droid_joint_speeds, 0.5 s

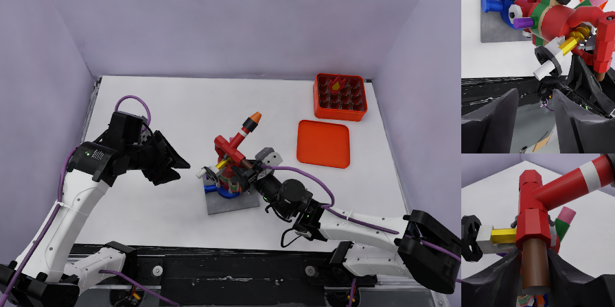R joints 56 68 25 44 16 1, 242 -13 217, 75 66 1, 66 -75 -1, 23. L joints -20 62 69 -59 20 -58, 208 140 259, 42 -50 -76, 36 -67 65, 36. Camera -166 15 965, 51 0 -86, 0 -100 0

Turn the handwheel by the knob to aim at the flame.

[0.00, 0.00, 0.00, 0.00, 0.00, 0.00, 1.00, 0.11, -0.31, -0.40, 0.41, 0.26, 0.47, 0.59]
